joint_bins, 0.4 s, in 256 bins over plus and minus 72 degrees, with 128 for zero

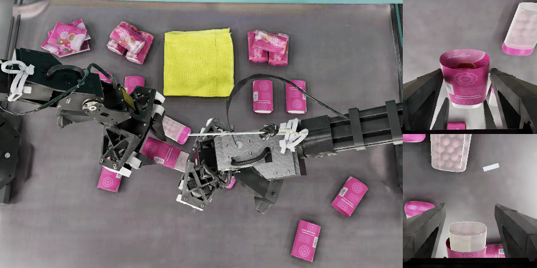R joints 5 25 3 -8 50 -151, -23 19 66, 8 22 -97, -94 33 0, 43. L joints 8 0 35 -18 38 -139, 10 96 73, -14 -34 -93, 94 -35 -1, 41. Camera -169 6 806, 28 1 -96, 2 -100 0

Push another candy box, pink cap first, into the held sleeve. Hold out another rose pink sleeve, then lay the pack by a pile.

126 132 122 129 131 125 81 128 128 128 128 128 128 120
